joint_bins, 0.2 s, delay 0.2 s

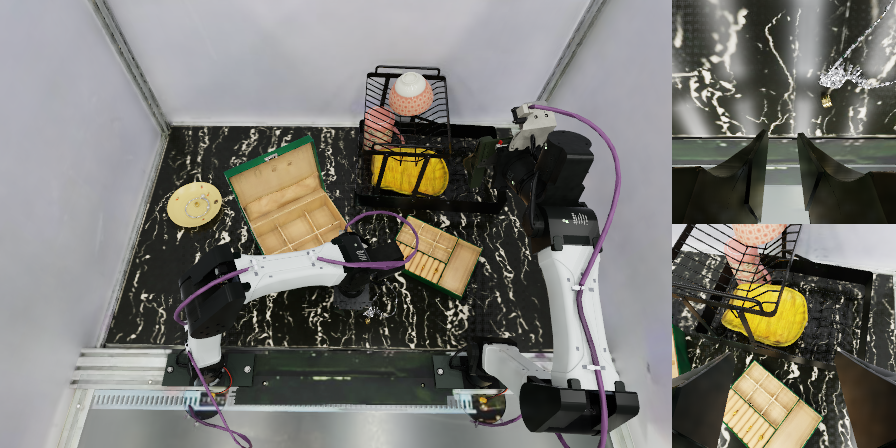R joints -3 62 74 -31 -14 -3, 337 -282 346, 93 20 -31, 20 -98 -3, 84. L joints -68 107 82 -62 -8 -65, 125 -14 69, 15 1 -99, -3 -100 -2, 24. Camera -164 4 951, 50 2 -86, 1 -100 -1

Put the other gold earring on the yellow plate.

128 128 128 128 128 128 255 124 138 136 129 128 131 72
